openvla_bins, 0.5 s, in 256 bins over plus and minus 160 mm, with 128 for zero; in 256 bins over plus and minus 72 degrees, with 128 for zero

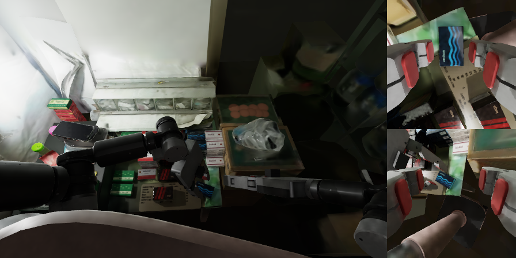R 173 189 686, -44 16 88, 90 13 42, 106. L 40 258 826, 29 64 71, -41 75 -51, 71. Base. Head 12 54. Camera 878, 0 -58 -82

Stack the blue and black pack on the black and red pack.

128 128 128 128 128 128 255 127 140 146 128 127 126 169 128 128 128 128 128
